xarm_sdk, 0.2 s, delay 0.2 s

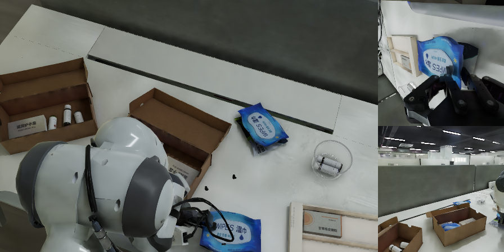R 349 -87 75, 17 -65 -74, -10 74 -66, 23. Camera -11 -160 1253, 47 17 -86, 34 -94 0
arm.set_servo_cartesian([348.8, -86.6, 74.9, -138.3, 3.4, -169.4])
arm.set_gripper_position(232)

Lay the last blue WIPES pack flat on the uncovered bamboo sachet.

arm.set_servo_cartesian([361.1, -88.3, 52.6, -138.6, 3.6, -168.3])
arm.set_gripper_position(1)
